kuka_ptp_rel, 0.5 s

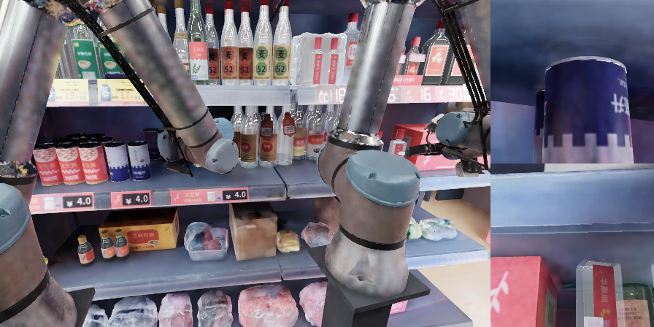R joints -14 -84 141 -140 -26 -97, 280 -726 -207, 89 -17 -42, 19 98 0, 87. L joints 29 -65 125 -154 -18 -85, 572 71 -201, 84 45 -30, -47 88 0, 60. Camera -330 35 30, 91 -24 -33, -25 -97 0

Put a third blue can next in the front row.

R: GRIP(87.6)
L: PTP_REL {A1 -1.71, A2 -4.23, A3 -2.96, A4 31.15, A5 -3.81, A6 -25.49}
L: GRIP(19.4)
